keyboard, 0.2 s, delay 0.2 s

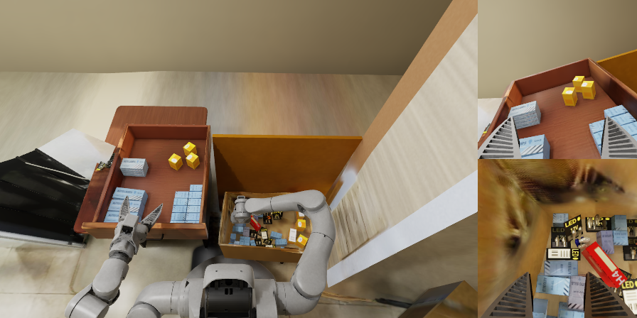R 37 1396 538, -1 98 20, 100 1 2, 74. L -341 909 419, 0 38 93, 96 26 -11, 119. Camera 1136, 2 82 57, 100 -2 0

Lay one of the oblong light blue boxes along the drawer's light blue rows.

R> s1
